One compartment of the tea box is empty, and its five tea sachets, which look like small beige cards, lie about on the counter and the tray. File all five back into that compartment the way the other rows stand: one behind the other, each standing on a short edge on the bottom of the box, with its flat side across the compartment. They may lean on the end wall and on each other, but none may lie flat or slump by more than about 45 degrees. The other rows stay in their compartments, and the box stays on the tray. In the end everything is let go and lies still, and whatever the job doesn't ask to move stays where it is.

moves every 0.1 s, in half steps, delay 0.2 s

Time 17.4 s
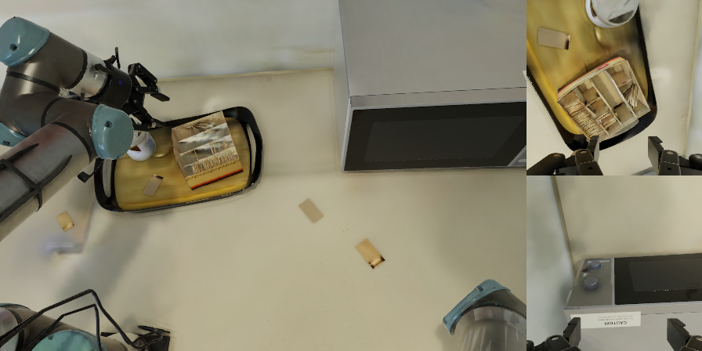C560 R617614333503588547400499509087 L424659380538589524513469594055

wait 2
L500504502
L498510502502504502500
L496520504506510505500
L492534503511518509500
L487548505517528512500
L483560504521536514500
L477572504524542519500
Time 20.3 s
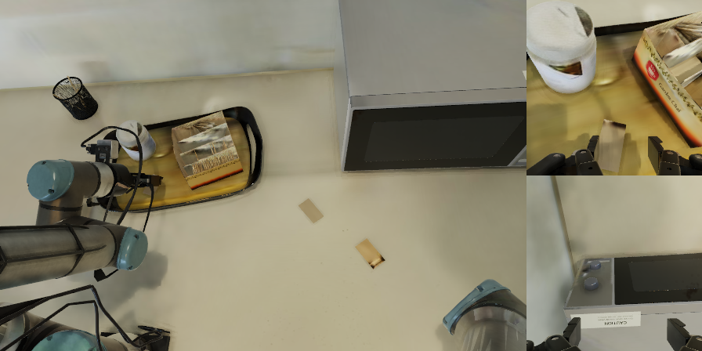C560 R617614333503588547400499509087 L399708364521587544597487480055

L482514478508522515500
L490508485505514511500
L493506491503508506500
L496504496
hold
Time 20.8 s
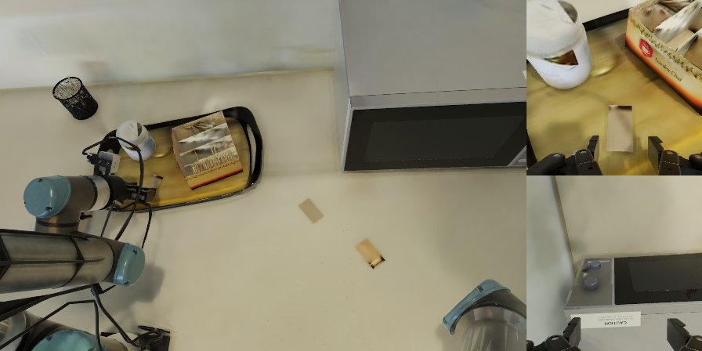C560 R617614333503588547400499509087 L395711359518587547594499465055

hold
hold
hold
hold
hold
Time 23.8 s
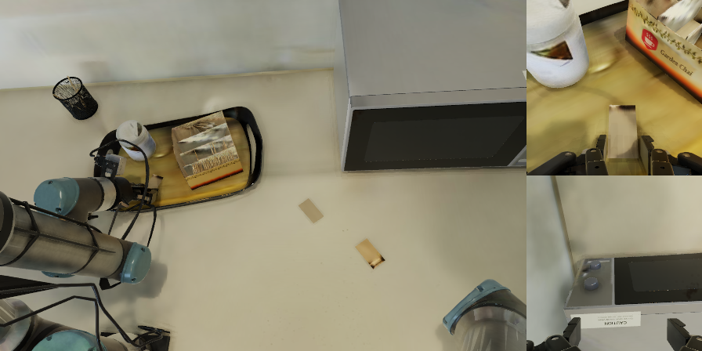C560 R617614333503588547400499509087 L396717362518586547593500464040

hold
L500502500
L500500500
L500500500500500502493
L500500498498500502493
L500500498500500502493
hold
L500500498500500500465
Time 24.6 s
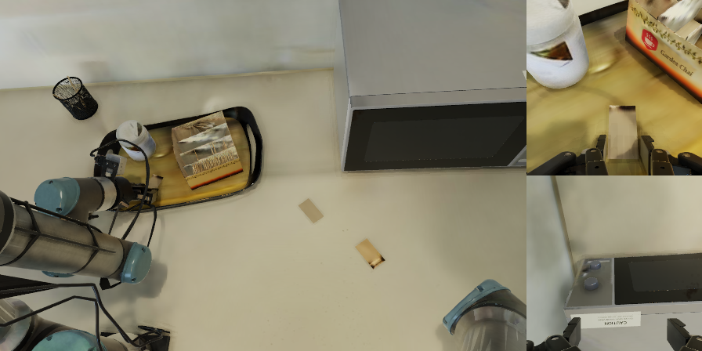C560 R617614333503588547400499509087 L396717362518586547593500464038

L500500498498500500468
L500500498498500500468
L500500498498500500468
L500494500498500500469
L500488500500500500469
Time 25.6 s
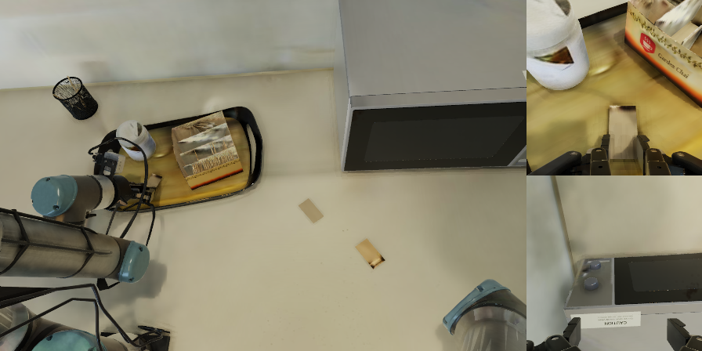C560 R617614333503588547400499509087 L396713362518587546593500464032

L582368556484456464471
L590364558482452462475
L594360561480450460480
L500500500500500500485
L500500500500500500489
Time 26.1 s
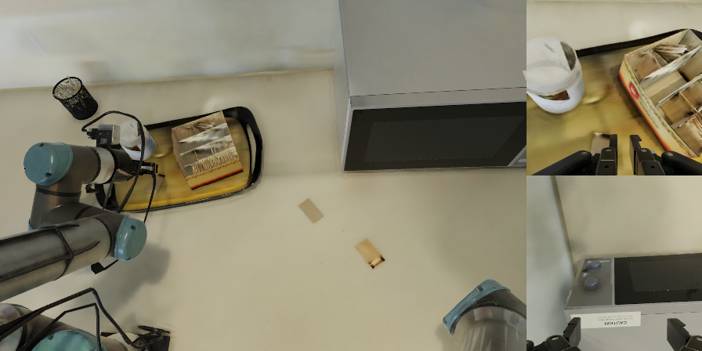C560 R617614333503588547400499509087 L405696368522587544597484482014

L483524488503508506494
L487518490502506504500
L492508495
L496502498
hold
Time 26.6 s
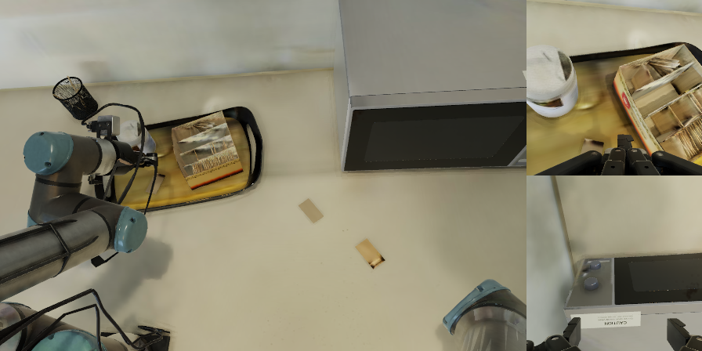C560 R617614333503588547400499509087 L407694369523587543597481485001

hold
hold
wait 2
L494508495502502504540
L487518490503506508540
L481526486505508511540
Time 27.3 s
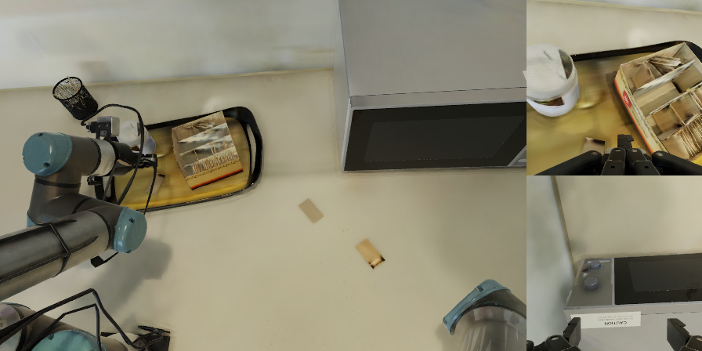C560 R617614333503588547400499509087 L407694369524587543597482484001

L478532481507510513540
L478532481507510511540
L480534482507510511529
L480536484505508511514
L482536484505508511514
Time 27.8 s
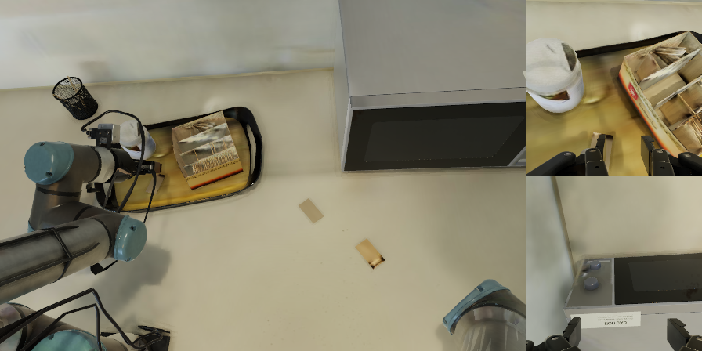C560 R617614333503588547400499509087 L404698367521587545597487480041

L481536486505508511507
L483534486505508511500
L485532486503508508500
L487528489503506508500
L489524491503506506500
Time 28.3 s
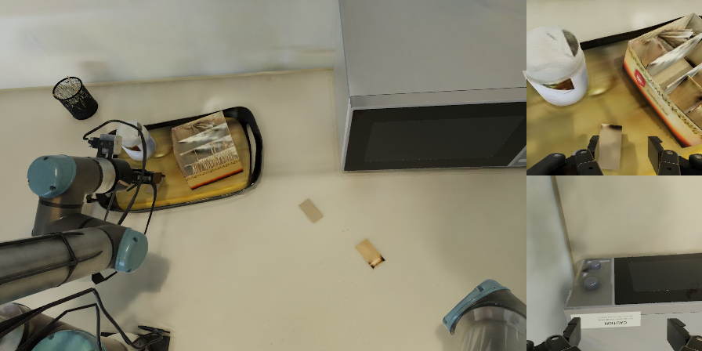C560 R617614333503588547400499509087 L401703365518587546597493476055

L489522491503504506500
L491522493502504504500
L493520493
L494520495502502504500
L494518495
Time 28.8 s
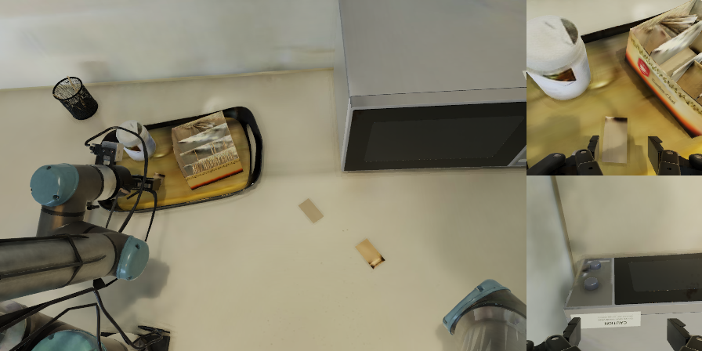C560 R617614333503588547400499509087 L399707363517587547596496473055

L494516495
L494514495502502502500
L496514498
L496512498502504502500
L496512498
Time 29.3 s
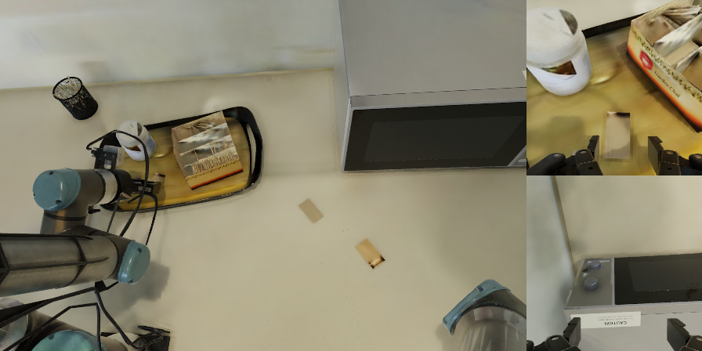C560 R617614333503588547400499509087 L398709362516587547596498472055

L496510498
L496510498
L496508498
L498508498502500502500
L498508498
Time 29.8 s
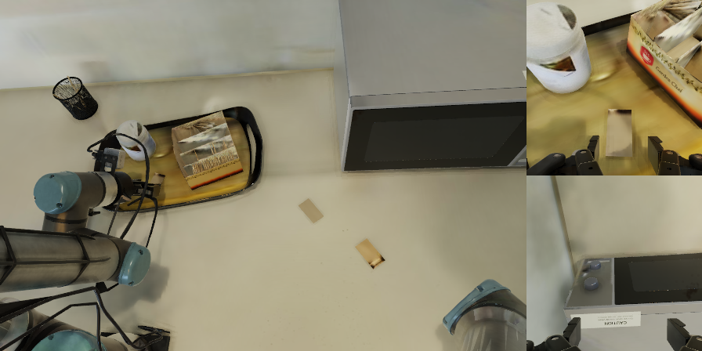C560 R617614333503588547400499509087 L398711362516587547596499471055

L498508498
L498508498500502502500
L498508498
L498508498
L498508498
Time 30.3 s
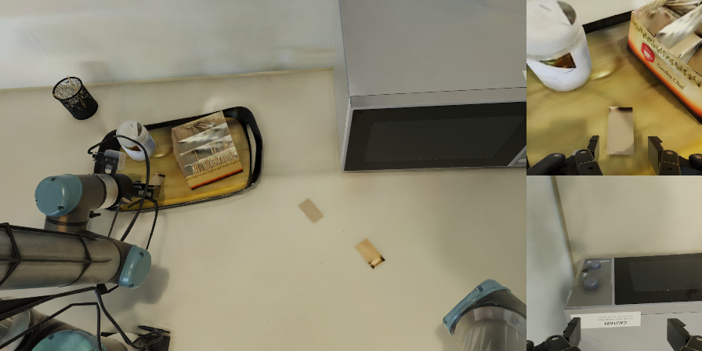C560 R617614333503588547400499509087 L397712361515587548596500471055

L498506500
L498506500
hold
hold
hold
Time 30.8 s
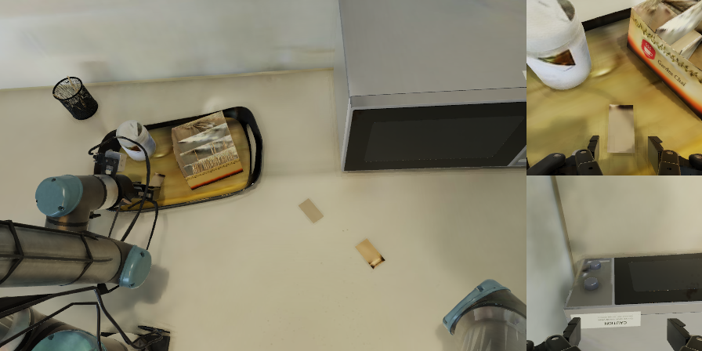C560 R617614333503588547400499509087 L397713361515587547595500470055

hold
hold
L500502502502500502485
L502506504502500502485
L501506506502500502485
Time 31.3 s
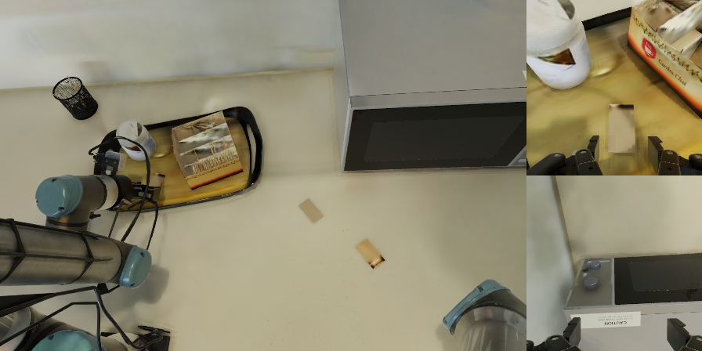C560 R617614333503588547400499509087 L397713361515587547595500470055

L501508506
L501508506500502500494
L501508506
L501506508
L501506508
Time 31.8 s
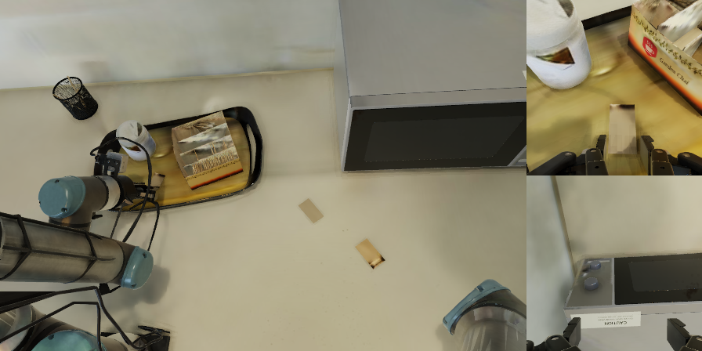C560 R617614333503588547400499509087 L397714362514587548595501470040

L501504508
L501504506
L501504506
L501506506
L502506504
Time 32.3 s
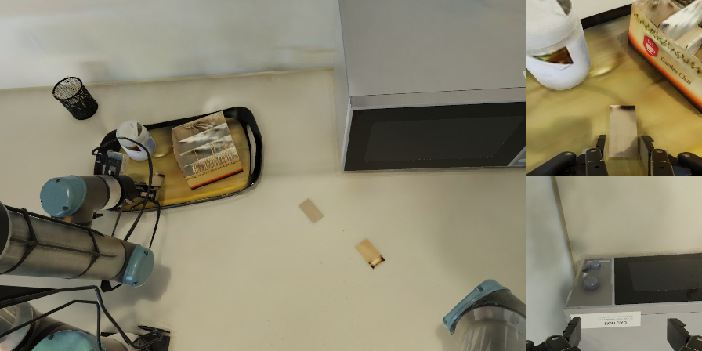C560 R617614333503588547400499509087 L397715363515587548595501469040

L502506504
L502506502
L502504502
hold
L500502502
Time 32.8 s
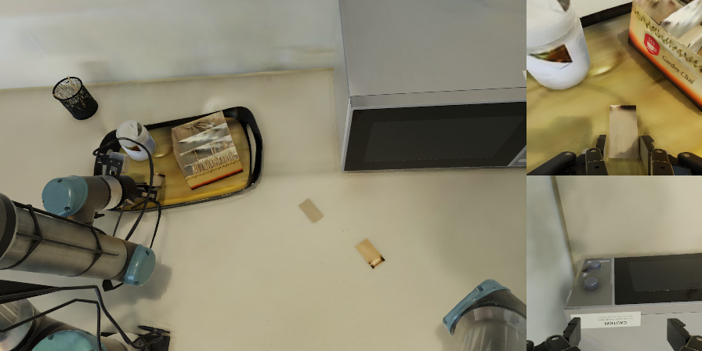C560 R617614333503588547400499509087 L397716363515587548595501469040

hold
hold
hold
hold
hold
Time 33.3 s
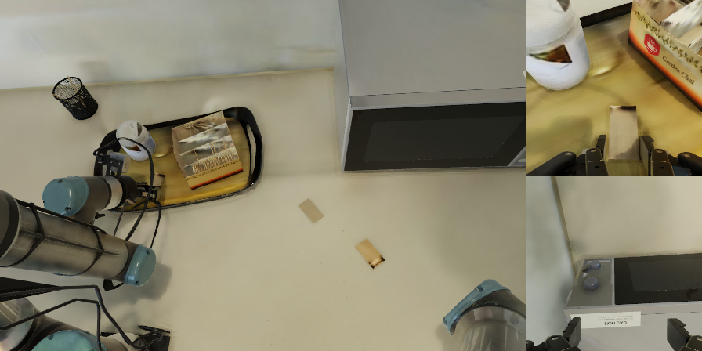C560 R617614333503588547400499509087 L397717363515586548595501469040

L500500500500500502493
L500500500500500502493
L500500500500500502493
hold
L498502498500500502465
L498500498500500502468
L498500498500500502468
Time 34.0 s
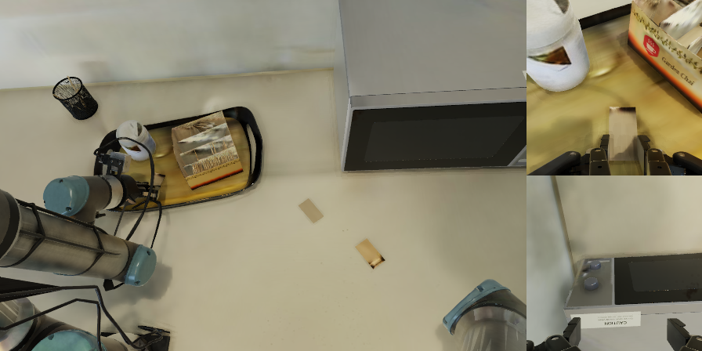C560 R617614333503588547400499509087 L397716363515586548595501469033

L498500498500500502468
L498500498500500500469
L498500498500500500469
L498500498500500500469
hold
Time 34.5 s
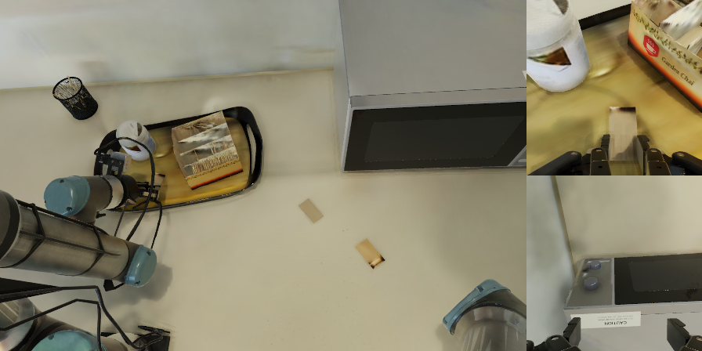C560 R617614333503588547400499509087 L397716363514586548595502469032

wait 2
L500494498
L500486498
L500464498
L500442500
L523414515495488489490
L547392531490474479490
L567376546487464468490
L583368554484456462490
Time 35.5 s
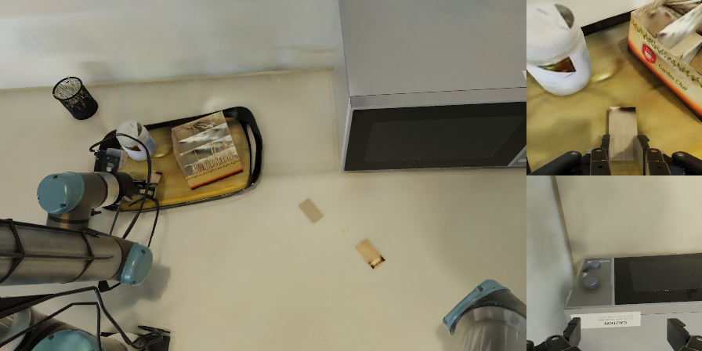C560 R617614333503588547400499509087 L398711363514587548595501470032

L590362558482452460490
L592360559483450458490
L594358559483450458490
L594358559483450458490
L574390544487462468490
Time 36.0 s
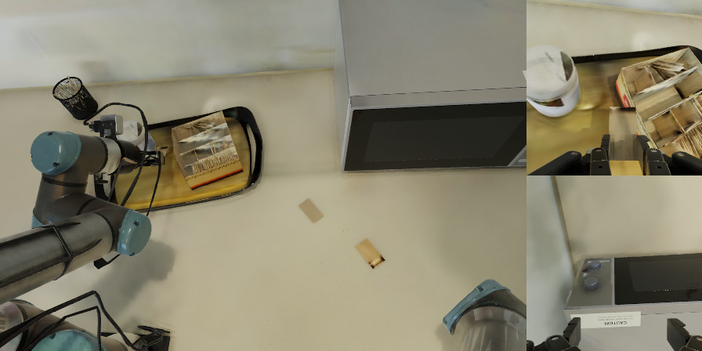C560 R617614333503588547400499509087 L409692371520587545598481492032

L551424532491474477490
L530454517495486487490
L515474510497492494490
L508486505
L504490502
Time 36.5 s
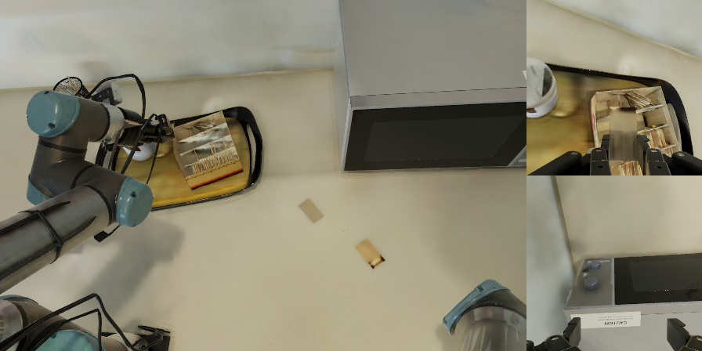C560 R617614333503588547400499509087 L419678377526587543593466512032

L504494502
hold
hold
hold
hold
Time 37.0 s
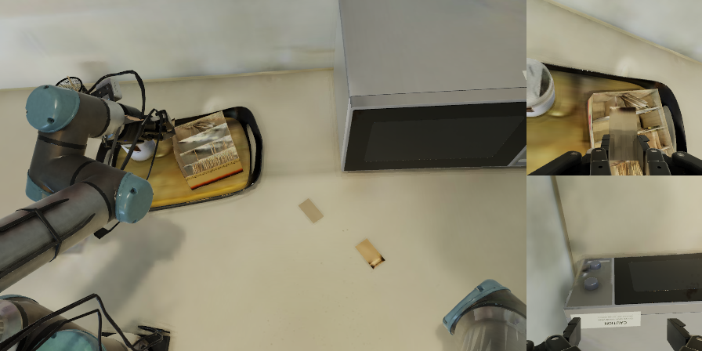C560 R617614333503588547400499509087 L420676378526587543593465513032

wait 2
L502502502498496496490
L508504505495490491490
L513506508492482485490
L521506512488474479490
L528506517483466472490
L534506520480460466490
L538508522474452461490
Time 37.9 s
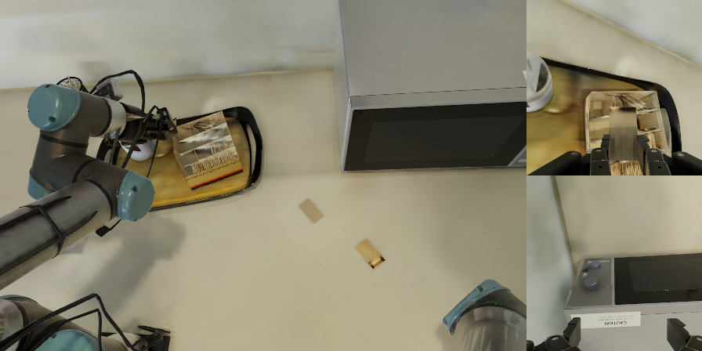C560 R617614333503588547400499509087 L421677379528586542590461520032

L542508525471448456490
L545510527467442454490
L549510530463438452490
L551512532459436449490
L553512534458434447490
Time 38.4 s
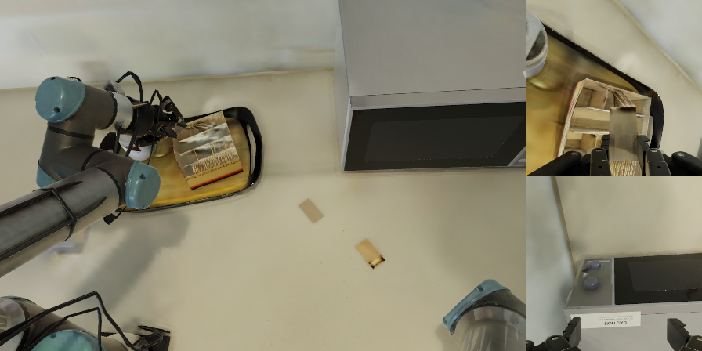C560 R617614333503588547400499509087 L427678382535585539572449546032

L553512534454432447490
L551514534451432448490
L551514534449432448490
L549514532447434450490
L547514531447436452490
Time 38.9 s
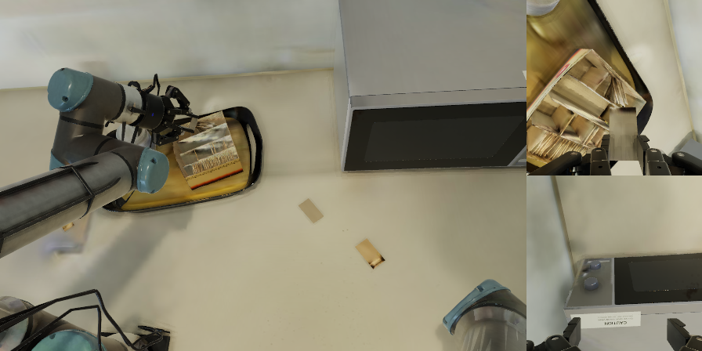C560 R617614333503588547400499509087 L435679387546582534536448577032

L545512529447438454490
L541512529447442456490
L537512526448446460490
L533512526452450464490
L530510523455454467490
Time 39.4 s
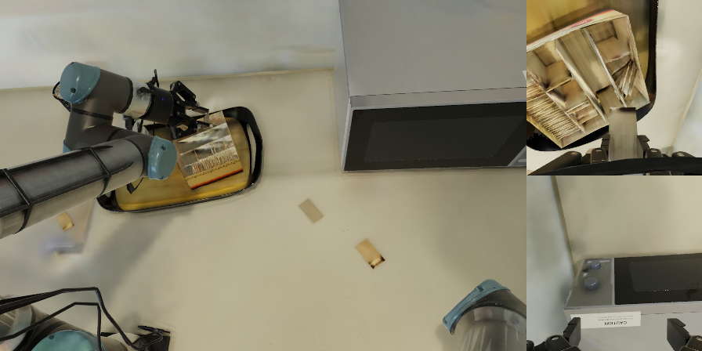C560 R617614333503588547400499509087 L442681391555578529496468595032

L526510519461460471490
L522508517466466476490
L517506514472474481490
L513506510479482486490
L507504507487488490490
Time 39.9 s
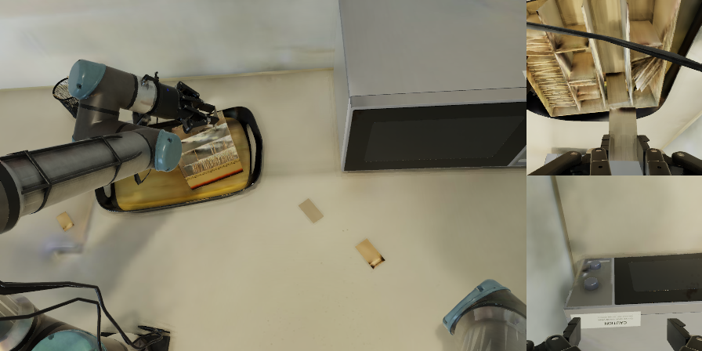C560 R617614333503588547400499509087 L446683394562574525471492595032

L504502504492494495490
L502502502496496498490
hold
hold
hold
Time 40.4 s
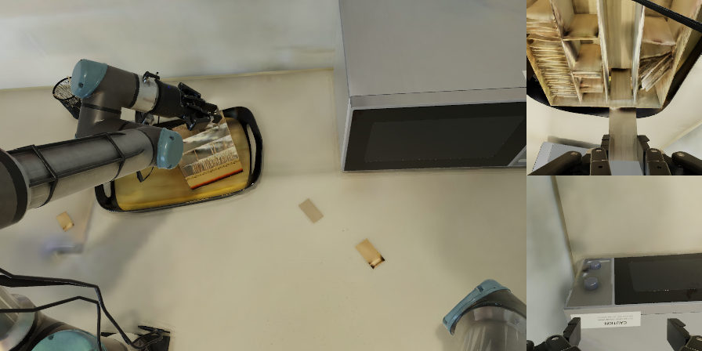C560 R617614333503588547400499509087 L447683395564573524465499594032

hold
L500508500
L502516500
L502528500
L500538500
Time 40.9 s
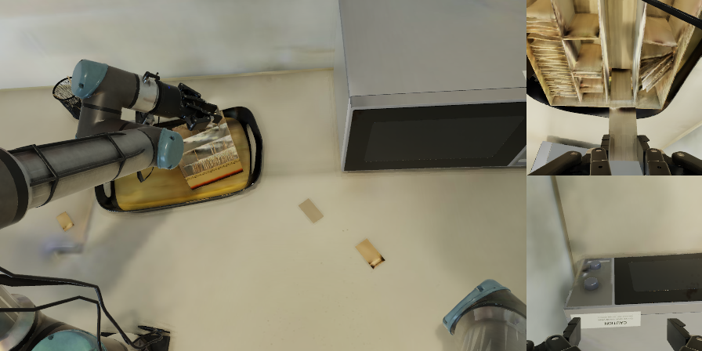C560 R617614333503588547400499509087 L448684395564573524464500593032

L500544498
L500548498
L500550498
L500550498
L500542498
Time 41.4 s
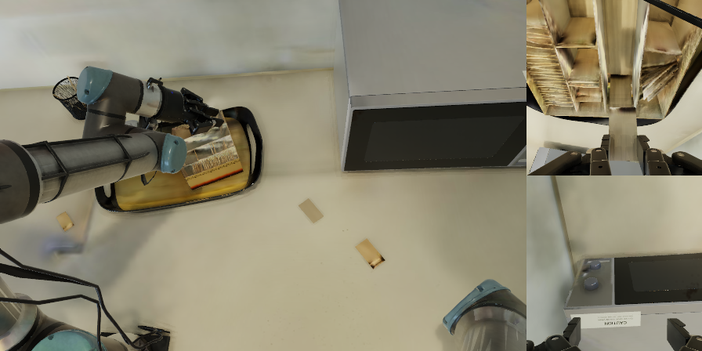C560 R617614333503588547400499509087 L448689396564573525464500593032

L500538498
L500536498
L500532498
L500530496
L500524496
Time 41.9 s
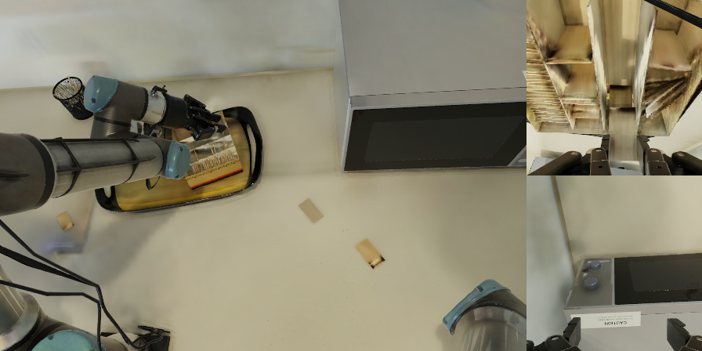C560 R617614333503588547400499509087 L448695396564573525464500593032

L500520496
L500514498500498500514
L500510498500498500510
L498504498500498500510
L498502498500500500510
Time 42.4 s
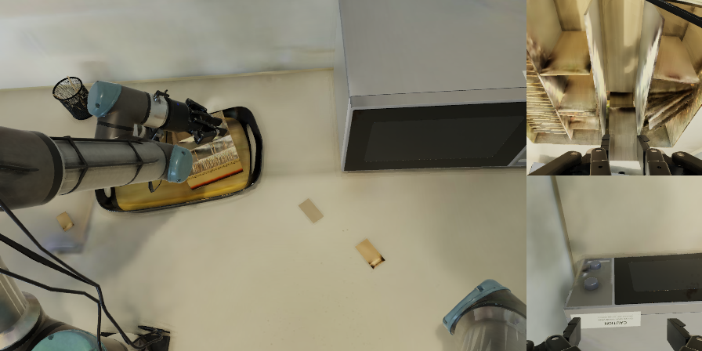C560 R617614333503588547400499509087 L448698396564573525464500593032

L498500498500500500510
hold
L500470498
L500442498
L527410473484494498513
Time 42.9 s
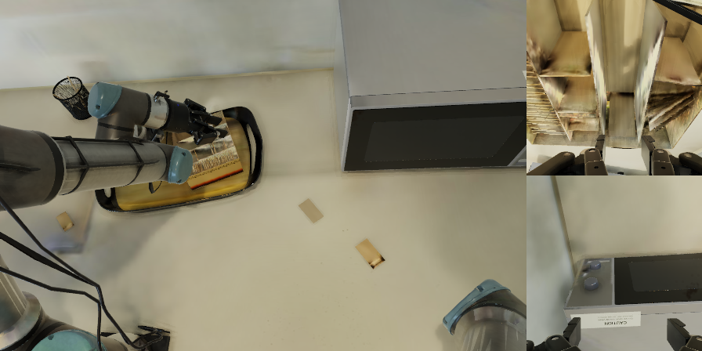C560 R617614333503588547400499509087 L448699396564573525463500593041

L554386450468488496513
L554406452470490497513
L543432461476492497513
L525460475486496498505
L514478485494498499500
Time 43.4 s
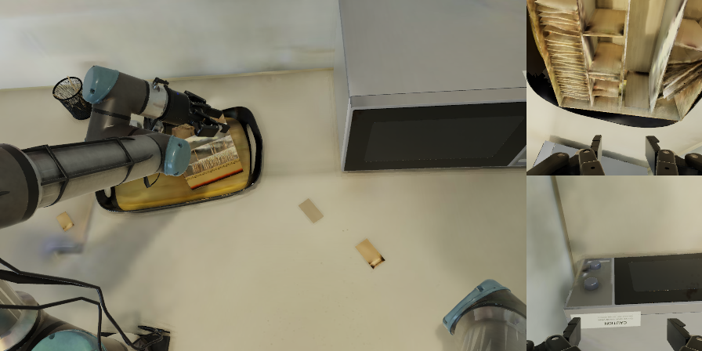C560 R617614333503588547400499509087 L452687392564574520460509591052

L507488493
L502492496
L500496498
hold
hold
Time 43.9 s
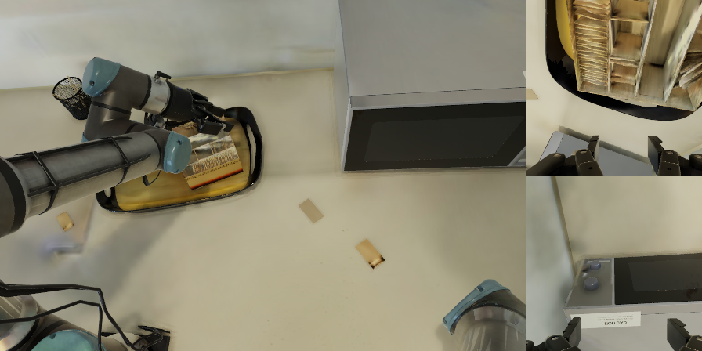C560 R617614333503588547400499509087 L455683389564575518459513590055

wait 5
L502502500498500500500
L510506497494498499500
L521510490486496498500
L538514484478492496500
L553516478470488495500
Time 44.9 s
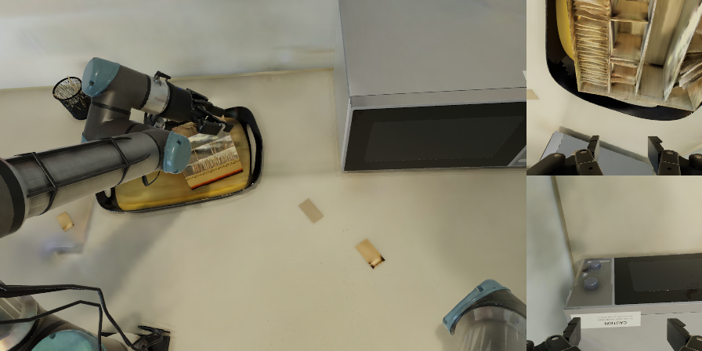C560 R617614333503588547400499509087 L455684389564575518459513590055

L568522471462484494500
L583526463453482493500
L594532454445478492500
L605536445438474493500
L614538436432472496500
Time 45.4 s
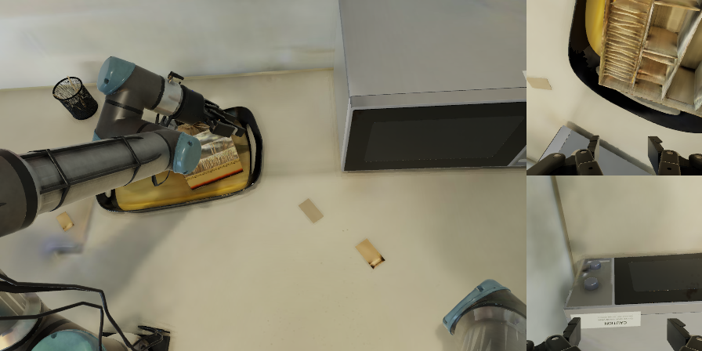C560 R617614333503588547400499509087 L463687386565575510454529584055

L621542429426470500500
L626544419421468503500
L629546412417466507500
L631546406412464512500
L630546398409464518500
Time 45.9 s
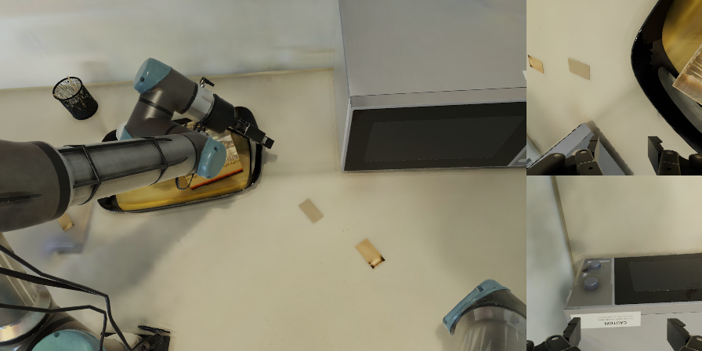C560 R617614333503588547400499509087 L479693376566574492444556561055

L629546392409464522500
L627546387408462528500
L624546383410462532500
L618544380411464536500
L612544378415464541500
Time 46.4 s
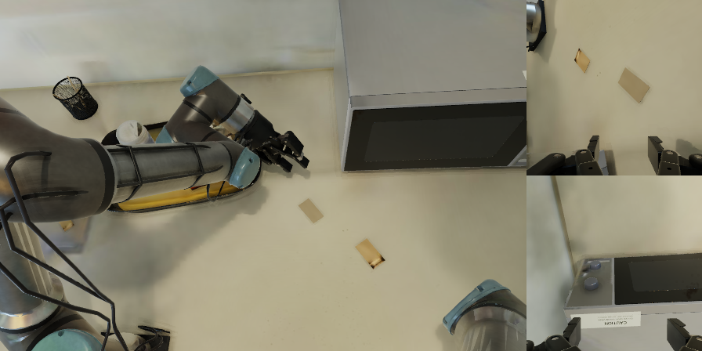C560 R617614333503588547400499509087 L499700361563571470430569518055

L604542379419466543500
L598540380422468546500
L590538383426470548500
L583534387432472549500
L574532394436474547500
